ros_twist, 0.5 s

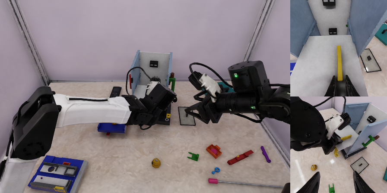R 260 -146 261, 56 63 -54, 79 -59 14, 59. L 377 -33 161, 86 -14 -50, -16 -99 1, 17. Camera -174 19 664, 76 -2 -65, -2 -100 0

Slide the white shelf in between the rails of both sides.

right_twist: {linear: {x: 0.114, y: -0.009, z: -0.066}, angular: {x: 0.19, y: -0.06, z: -0.18}}
right_gripper: {position: 0.032}
left_twist: {linear: {x: -0.025, y: 0.005, z: 0.004}, angular: {x: 0.00, y: 0.00, z: 0.00}}
left_gripper: {position: 0.017}
